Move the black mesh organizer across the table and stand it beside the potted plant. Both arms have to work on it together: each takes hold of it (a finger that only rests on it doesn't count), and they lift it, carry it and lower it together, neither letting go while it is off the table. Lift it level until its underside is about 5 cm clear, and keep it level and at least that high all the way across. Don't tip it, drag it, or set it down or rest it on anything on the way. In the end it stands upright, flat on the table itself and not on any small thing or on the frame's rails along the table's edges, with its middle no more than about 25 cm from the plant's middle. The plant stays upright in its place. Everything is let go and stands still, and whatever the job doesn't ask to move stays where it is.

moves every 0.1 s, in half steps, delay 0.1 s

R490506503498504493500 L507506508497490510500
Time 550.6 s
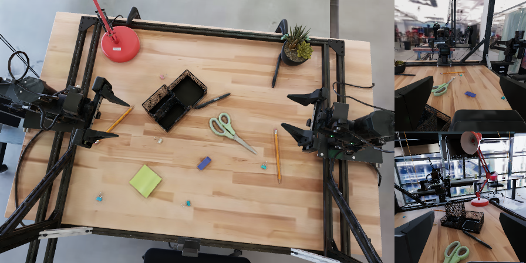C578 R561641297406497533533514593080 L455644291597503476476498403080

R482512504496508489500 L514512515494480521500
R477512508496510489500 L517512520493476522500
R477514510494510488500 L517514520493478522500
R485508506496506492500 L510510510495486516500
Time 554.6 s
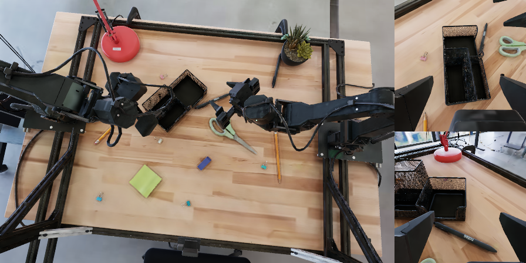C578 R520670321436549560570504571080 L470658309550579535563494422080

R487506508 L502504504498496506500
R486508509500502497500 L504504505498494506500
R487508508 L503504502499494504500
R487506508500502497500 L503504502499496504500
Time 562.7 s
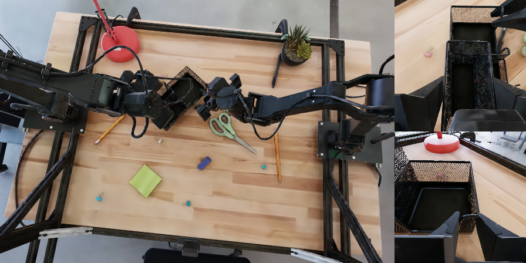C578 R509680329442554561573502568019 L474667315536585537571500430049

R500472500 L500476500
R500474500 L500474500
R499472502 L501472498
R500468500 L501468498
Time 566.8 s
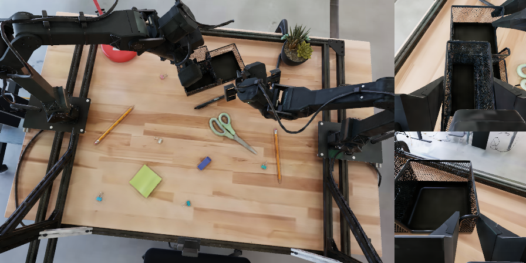C578 R541670340475554580596501529019 L503657342549585519534501406049

R515500506500508500490 L520498513500508500490
R517498508502510501490 L522498517500510500490
R518498509500510503490 L527496518500512497490
R514498505499506502490 L522498511500508497490
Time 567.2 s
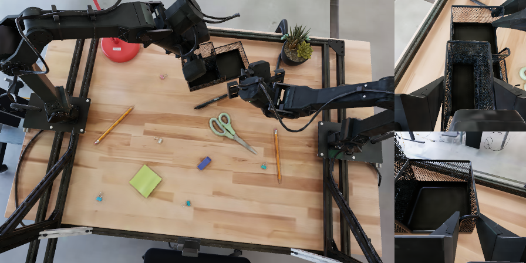C578 R544670341480554582597501523019 L507657346549586516528502404049

R514500505500506500490 L520498510498508499490
R517498508500508500490 L523496512500510500490
R520498510500510500490 L524496518500510500490
R514498505499508502490 L520496513500508497490
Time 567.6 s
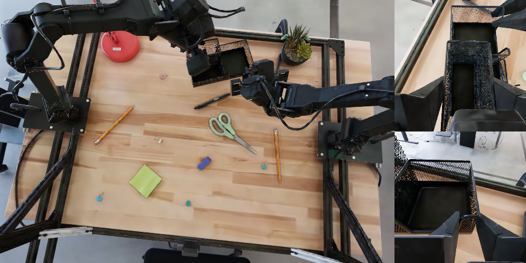C578 R548670343485554583598501518019 L511657349550586513523501403049

R512500507499508502490 L520498513500508497490
R515500506500508500490 L525496514500510500490
R517498510502510501490 L527496518500510500490
R512498507500506503490 L522496511500508497490
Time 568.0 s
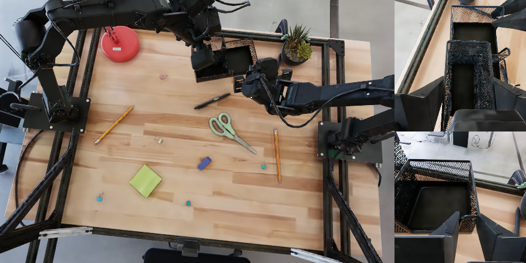C578 R551670344490554584599501512019 L515657353551586510517502401049

R512498507499506502490 L519498512498508499490
R515498506499508502490 L522496514500510500490
R516498509500510500490 L525496516501510498490
R512498507502508501490 L520496513500508497490
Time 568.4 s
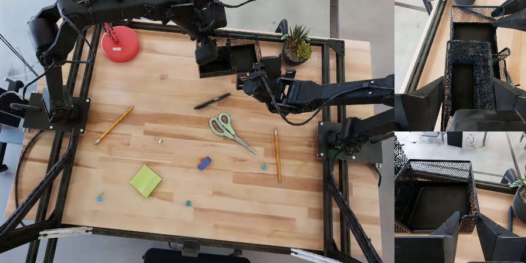C578 R555670345494554584600501506019 L519657356551586507512501401049

R512498507502508501490 L522498511498508499490
R514498508499508502490 L523498512500510500490
R514498508499508502490 L526496515501510498490
R512500507500506500490 L522496511498508499490
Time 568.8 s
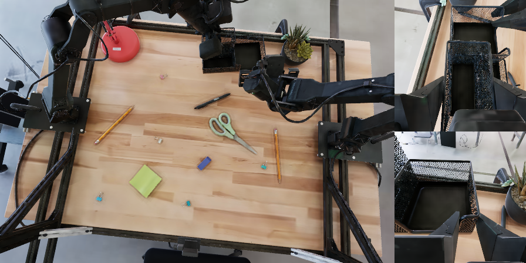C578 R558670347499554584600501500019 L523657359552586504506502400049

R510504507502508501490 L520500510498508499490
R510510507499508502490 L522506511498510499490
R514512508499508502490 L525510514500510497490
R508506506 L520506507501506498490
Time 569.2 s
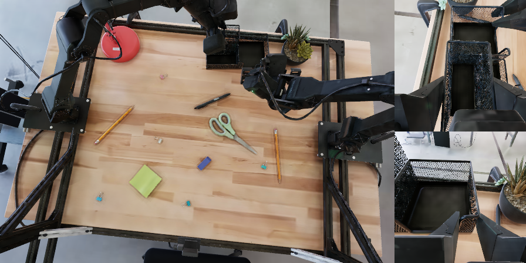C578 R561671348504554584600501495019 L527658363552586501500501400049

R503514502 L509514502
R497520500 L502518497
R497526500 L502526494
R497520500 L504522495
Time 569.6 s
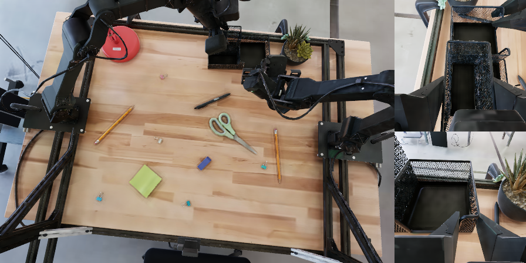C578 R562675349505554584600501493019 L528662364552585501499502400049

R498514499 L504516495
R497512500 L502512494
R497514500 L501514498
R498516499 L504516495
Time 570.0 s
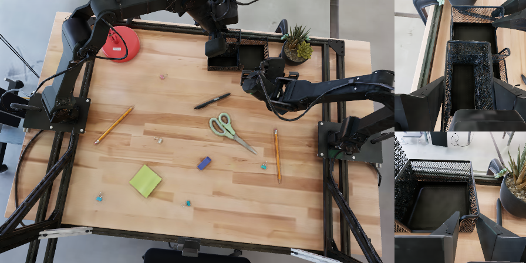C578 R562678349505554584600501493019 L528665364552585501499502400049

R497514500 L502514497
R497512500 L502512494
R498512499 L502512494
R500510500 L502510497
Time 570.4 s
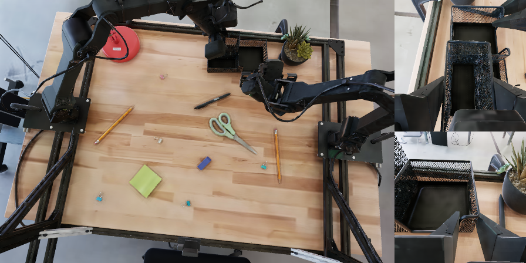C578 R562681349505554584600501493019 L528668364552585501498502400049

R499510502 L501506498
R499510502 L502506497
R497508500 L504506495
R498508499 L502506497
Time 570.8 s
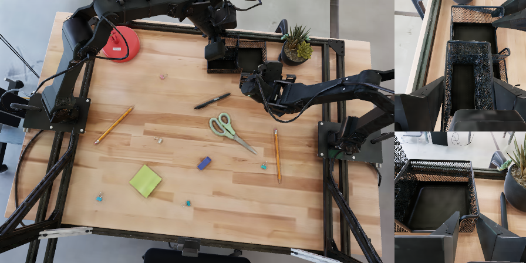C578 R562683349505554584600501494019 L528670364552585501499502400049

R500508500 L502508494
R500508500 L502506494
R497508500 L502506497
R497506500 L502506497
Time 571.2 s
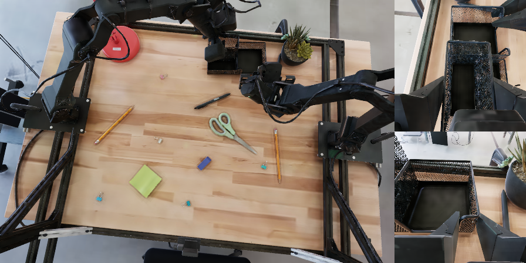C578 R562684349505554584600501494019 L528672364552585501498502400049

R499504502 L502504497
R500506500 L502504494
R497504500 L502504494
R498504499 L502504497
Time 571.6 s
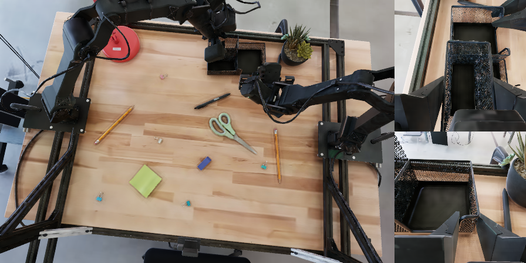C578 R562686349505554584600501494019 L528673364552585501498502400049

R498504499 L504502495
R500504500 L501504496
hold
L502500497
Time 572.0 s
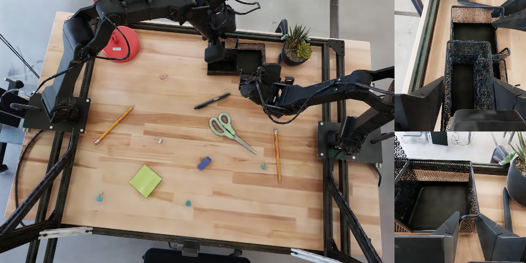C578 R562686349505554584600501494019 L529673364552585501498502400049

hold
L501500496
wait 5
R497500500500502500538 L501500498500502500532
R497500500500502500538 L500500500500502500532
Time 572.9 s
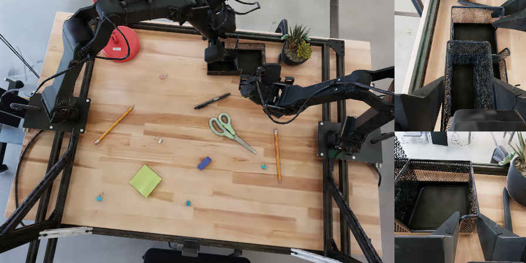C578 R562686349505554584600501494021 L529673364553585501498502400050

R500502500500500500531 L501500498498502499528
R503502500500500500511 L498502506500498500509
L498504503
hold
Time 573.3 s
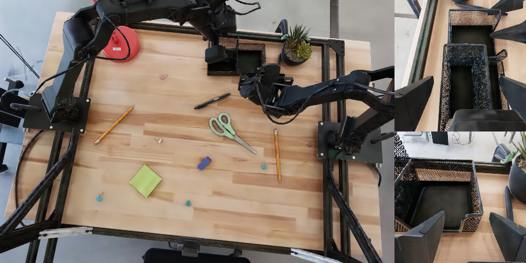C578 R562687348504554584600502494055 L529673363553585499497501400079

hold
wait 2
R500490497 L497488500
R500480493 L494474501
R500480493 L494476501
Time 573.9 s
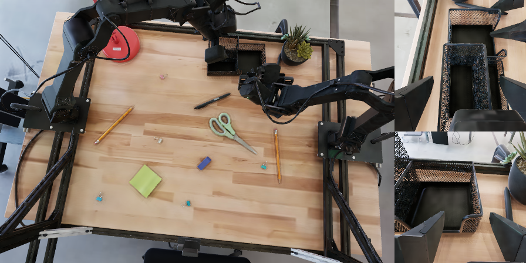C578 R562685348504554584600502494055 L529672363553585499497501400080

R502480491 L494478501
R502478491 L494474501
R500474490 L493472500
R500482493 L494478501
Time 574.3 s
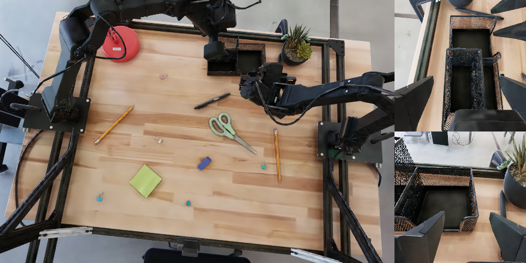C578 R562681346504554584600502494055 L528667363553585500498501400080

R500480493 L494478501
R500478490 L494476501
R500474490 L493470502
R500478490 L492474501
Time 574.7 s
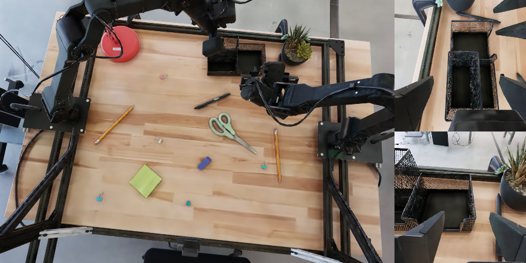C578 R561677345504554584600502494055 L527662363553585500498501400080

R501486496 L494484501
R500494500 L500494500
hold
hold
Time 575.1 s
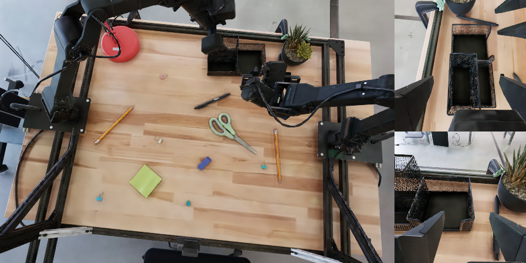C578 R561674344504554584600502494055 L526659363553585500498501400080

hold
hold
hold
hold
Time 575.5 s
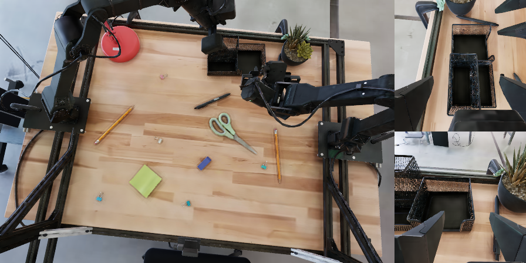C578 R561674344504554584600502494055 L526659363553585500498501400080

hold
hold
hold
hold
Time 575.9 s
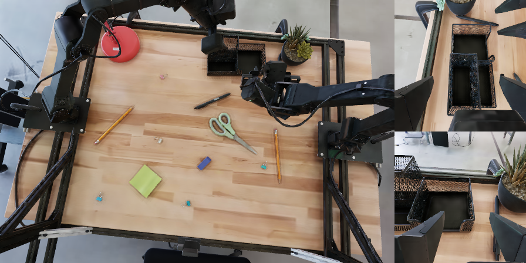C578 R561674344504554584600502494055 L526659363553585500498501400080

hold
hold
hold
hold
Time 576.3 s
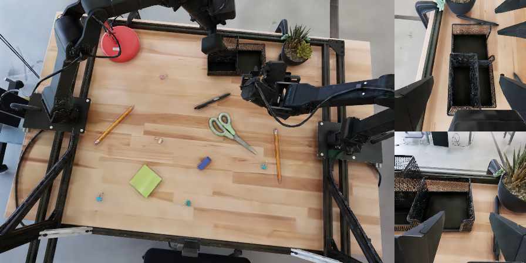C578 R561674344504554584600502494055 L526659363553585500498501400080

done
